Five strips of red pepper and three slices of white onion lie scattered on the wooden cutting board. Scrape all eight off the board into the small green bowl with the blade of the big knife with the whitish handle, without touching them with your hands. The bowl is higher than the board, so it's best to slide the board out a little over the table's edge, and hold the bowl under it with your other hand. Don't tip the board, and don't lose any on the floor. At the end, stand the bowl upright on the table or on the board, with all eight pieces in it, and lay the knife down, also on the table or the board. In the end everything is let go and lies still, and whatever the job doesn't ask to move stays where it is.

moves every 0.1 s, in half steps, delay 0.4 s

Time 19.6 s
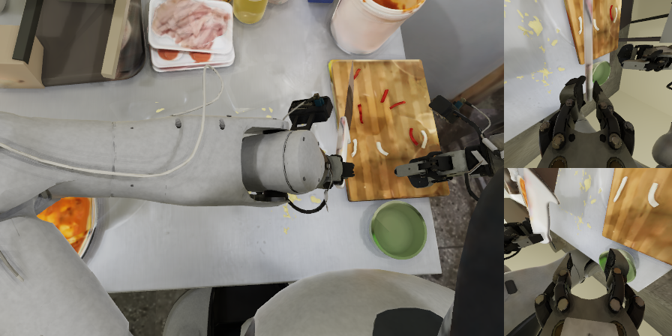C573 R597678299435576502575564517045e679617231 L562669298562576517578438492012e446601276

R544524467525492486500
R544524467525492486500e487482421
R526514480516496493500e492480452
R524518478509496493500
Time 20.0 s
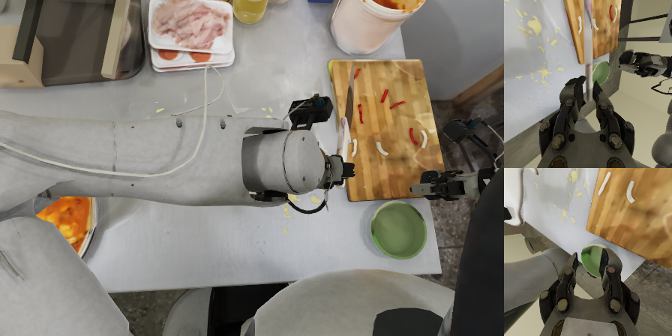C573 R607683293443581514579550536041e679618216 L562669298562576517578438492012e446600276

R525518482516494493500
R526520480514496492500
R515512486507498495500
R504514490
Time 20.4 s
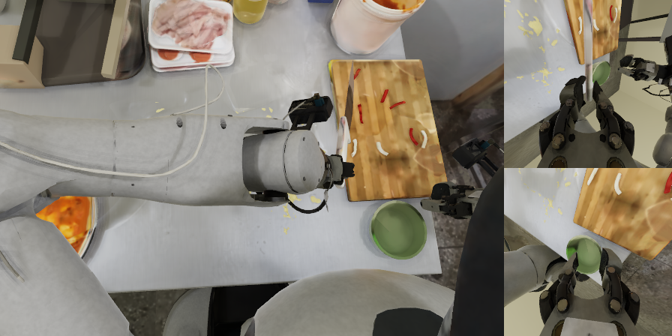C573 R613687289448583522580538546041e677616204 L562669298562576517578438492012e446600276

R499516494502500500500
R499518494502498500500
R499514494
R501512496502500498500
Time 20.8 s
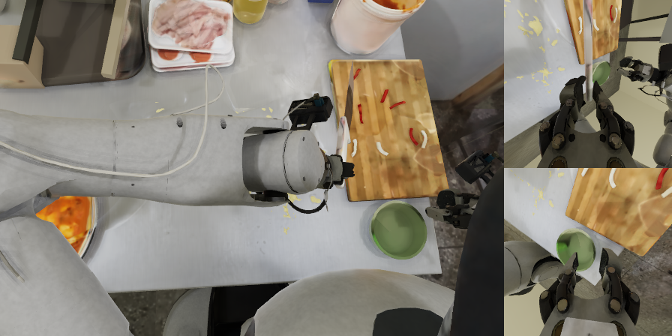C573 R617690287451583526581532550041e675615199 L562669298562576517578438492012e446600276

R501512496
R499512496
R499512496
R500508498
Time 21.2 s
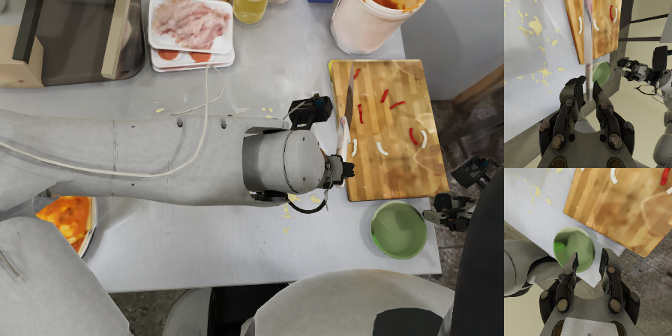C573 R617693286451583528580530551041e675615198 L562669298562576517578438492012e446600276

hold
hold
hold
hold
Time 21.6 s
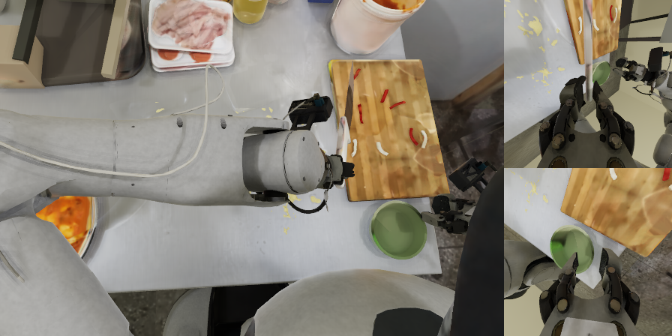C573 R617695285451583528581530551041e675615198 L562669298562576517578438492012e446600276

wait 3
R496518497
R492536497
R489544492
R491542492
R493536493
R495530495
